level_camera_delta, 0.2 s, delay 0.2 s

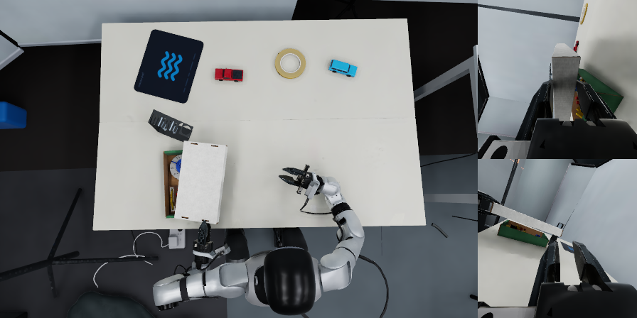R 145 1080 70, -94 -25 25, 34 -46 82, 22. L -112 1112 -92, 11 -7 99, 15 99 6, 34. Camera 1222, 0 99 11, 100 0 0

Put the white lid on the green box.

R500500500500500500500 L471518497492487513466
